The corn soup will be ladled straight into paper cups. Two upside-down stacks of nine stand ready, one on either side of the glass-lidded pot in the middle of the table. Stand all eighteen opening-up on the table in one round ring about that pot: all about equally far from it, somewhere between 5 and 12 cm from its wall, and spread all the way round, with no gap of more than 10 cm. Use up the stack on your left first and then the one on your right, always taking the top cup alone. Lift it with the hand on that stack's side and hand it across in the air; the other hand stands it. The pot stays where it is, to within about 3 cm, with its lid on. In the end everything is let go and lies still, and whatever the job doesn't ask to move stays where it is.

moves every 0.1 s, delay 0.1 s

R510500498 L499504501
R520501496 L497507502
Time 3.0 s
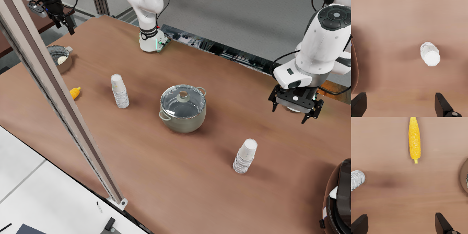C553 R369669508502600508416498555089e441605596 L595659368510600501418507556089e663603458

R543501491499498500500 L494516504500501500500
R564501488497497501500 L490523506500502501500
R583499487495494502500 L485533510499505502500
R593498488492492502500 L482540513500507503500
R598498491491491502500 L481546516500509504500
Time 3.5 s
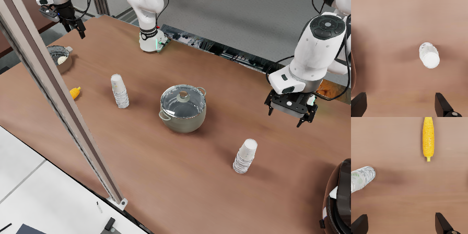C553 R389671500501600507413497549089e446604600 L592668369510600501419507559089e663603458

R597499493490490502500 L482548519500511504500
R595501493490490502500 L484548520500512505500
R593502492490490502500 L485547521500512505500
R592503491490490502500 L487545520500512506500
R591503490490490501500 L488542520500512506500
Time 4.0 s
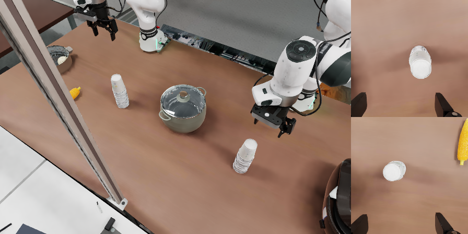C553 R425671494498600497406499535089e456602611 L585688372507600500427505569089e662603459

R591503489491490501500 L491538518500511505500
R590502489491491501500 L492534517500510505500
R584501489491492501500 L493529514500508505500
R579500489492493500500 L493526512500506504500
R566499491494495500500 L494521510501505504500
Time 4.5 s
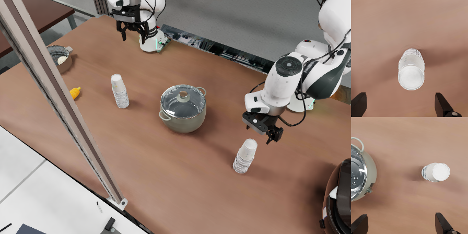C553 R459673488496599488402499522089e461602616 L583702376503600499435503576089e662603459

R556499493495497499500 L494518509501504503500
R540498494497499499500 L494514507501503503500
R530499494 L494512505500502503500
R517499494 L493507504500502503500
R510498494 L493504504
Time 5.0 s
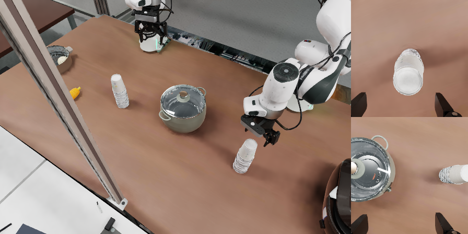C553 R474673487495599485402498519089e463602616 L583708377503600499437502577089e662603459

R505498493 L494501504
R504497493 L494500504
R504497493 L494500504
R504497494 L495500504
R504497495 L497500503
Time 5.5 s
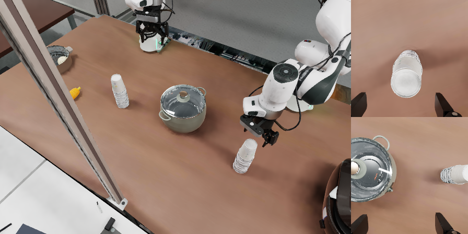C553 R475673486496599484402499519089e463602616 L582708377501600499437501578089e662603459

R504497496 L499499502
R503498497
R502499498
hold
hold
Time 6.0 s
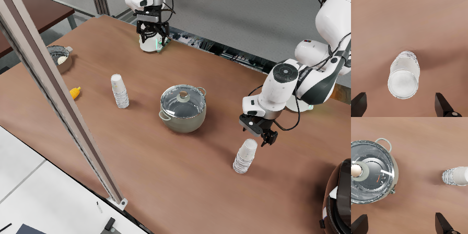C553 R476672485496599484402500520089e463602615 L581709378500600500438500578089e662603459

hold
hold
R500500502
hold
hold
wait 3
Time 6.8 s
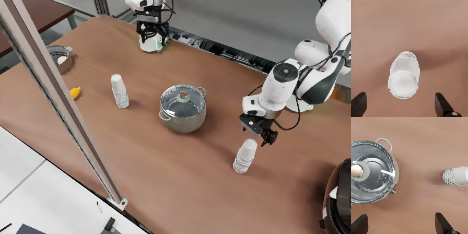C553 R476672485497599484402500520089e463602615 L581708378500600500438500578089e662603459

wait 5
L500508500
L500516500
L500529499
L500539499
L498543498
L497543496
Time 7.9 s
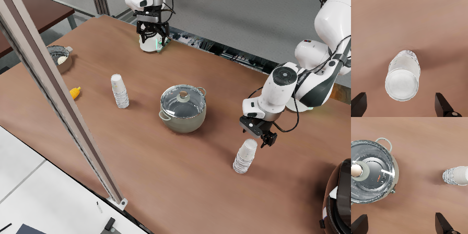C553 R476672485497599484402500520089e463602615 L583716379500600499438500578089e661603459

L496537495
L495530494
L495520494
L496512494
L496507494
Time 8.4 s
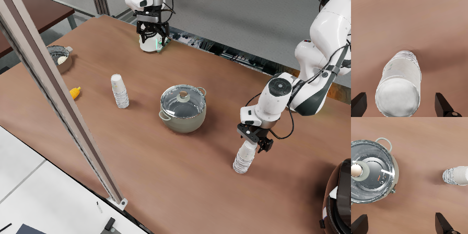C553 R476672485497599484402500520089e463602615 L583725380500600500438500578089e659604456

L496505494
L496505494
L496505494
L497505494
L497505495
L497503495
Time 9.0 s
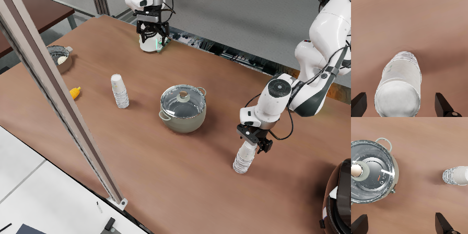C553 R476672485497599484402500520089e463602615 L582726379499600500438500578089e658605455

L498501495
L499499496
L500498497
L502498499
L502499500
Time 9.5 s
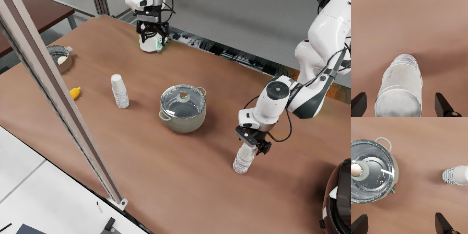C553 R476672486497599484402500520089e463602615 L581727378499600500438500579089e657605454

L503499501
L502499502
L502499502
L502499502
L501499502
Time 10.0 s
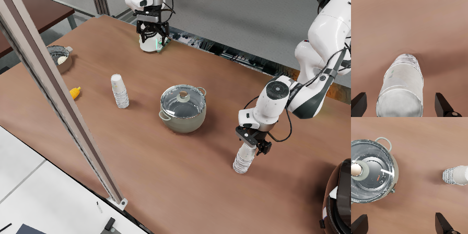C553 R476672486497599484402500520089e463602615 L581727378500600500438500578089e657605454

hold
hold
hold
R500501495499500499500 L500499501500500500460
R501502490 L500499501500500500460
R502503484496500495500 L500499501500500500460
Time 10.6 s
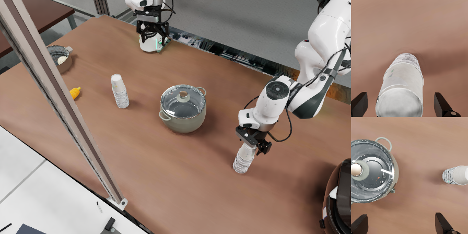C553 R476672485497599484402500520089e463602615 L582727378500600500438500578069e657605454

R503505478494500492500 L500498501500500500460
R502507475492500487500 L500499501500500500460
R501508474491500484500 L500499501500500500460
R501508476490500482500 L500490501500500500460
R502507477489500482500 L500481501
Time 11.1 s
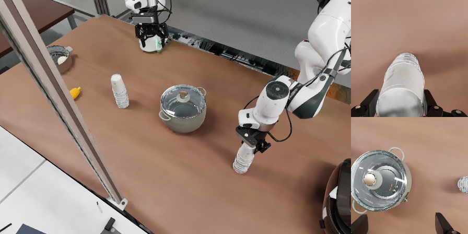C553 R477673478514596474404519519089e461602615 L582726378501600500438500578062e658605455

R504506480488500482500 L500458501
R506505482488500482500 L500439501
R507505483488500482500 L491427509501500503490
R507505484488500482500 L482423518502499505490
R507505484488500482500 L468439532507499514490
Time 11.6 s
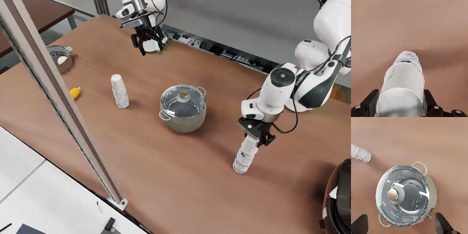C553 R478675470538583459412546513089e459602616 L581706378501600499438501578062e662603459

R507505483489500482500 L455457543511498521490
R507505482489500482500 L452475545514498527490
R508506480489500482500 L454484543515499529490
R509508478489500482500 L457489540515499531490
R509510476490500482500 L459490538514498532490
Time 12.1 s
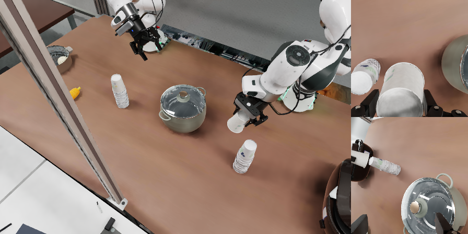C553 R479674465557563446428569503089e456602615 L563692394473595515439471573062e666601466

R509511474490500482500 L460490537513497532490
R510511474490499482500 L461489537513496532490
R512511475490498482500 L461488537513496532490
R513510475490497481500 L462489535512495532490
R513509475490497481500 L463489533512495531490
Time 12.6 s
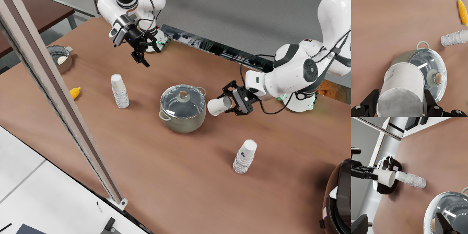C553 R481675458568537437447584492089e454602608 L546687410439572532456435562062e668601468

R513509475490497481500 L463491531512494531490
R513509475490498481500 L463491530512493530490
R514509475490498481500 L462493528512493530490
R514509477491498483500 L461496526512493529490
R513510478492497484500 L460498524513493529490
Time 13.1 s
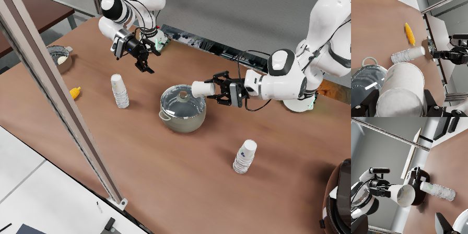C553 R484676452574510434469592478089e452604597 L530680426416536540484413546062e666601468

R513509478493497486500 L458501521512494526490
R513507478493497487500 L457504519511494523490
R514506477495498489500 L458506516508494518490
R515506477496498491500 L459506513505494513490
R516506479497497494500 L464505505502494508490
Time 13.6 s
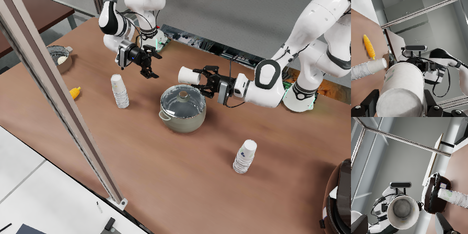C553 R487677448574492434483594470089e451607588 L517678439409505541510406532062e659603464

R518506481498497496500 L469504499501494505490
R516505484499497497500 L479505492500494503490
R513505487500497498500 L486508487499494501490
R511505489501497498500 L491510485499494500490
R510505490501497498500 L493511485499494500490
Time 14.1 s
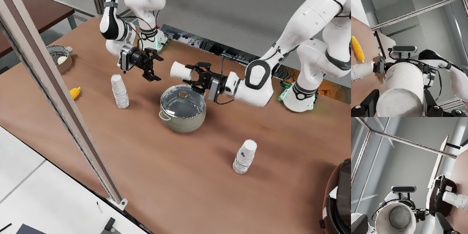C553 R489677446574489434485593467090e451608584 L511676443409500542513406530062e655604462

R510506490501497498500 L493511485499494500490
R510506490501497498500 L493511485499494500490
R508506491501497499500 L494510488499495500490
R506505493 L495508492499497500490
R502503495 L497504496
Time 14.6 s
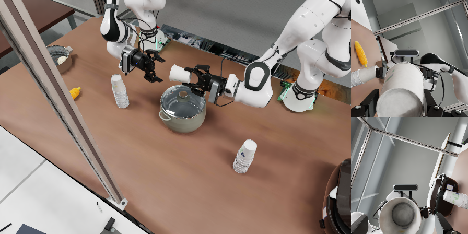C553 R491678444576488436486593467090e451609582 L509679439407501538512406531062e654605461

L498501498
R499498502
R499497504 L501498501
R499498505 L501498501
R499498505 L502499502
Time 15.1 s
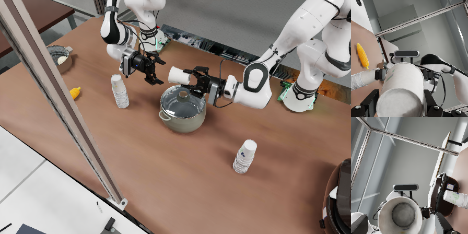C553 R491679442576488436487594468090e451610580 L508679439407501537512406532062e652605460

R499498505 L502499501
R500498505 L502499501
R501498505 L502499501
R501498504 L502499501
R501499504 L502499501
R500501503 L502499501
